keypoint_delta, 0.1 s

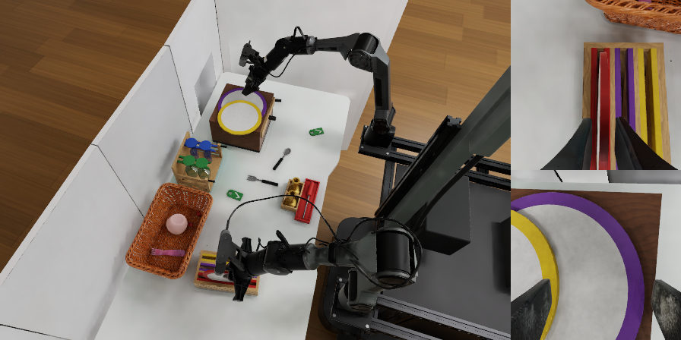R -32 934 935, -57 82 -5, 16 17 97, 68. L -73 954 246, -53 85 7, 12 0 99, 17. Camera 1107, 0 85 52, 100 0 0

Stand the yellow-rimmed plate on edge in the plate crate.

R498499504498499505496497496 L510475506499498509498500500
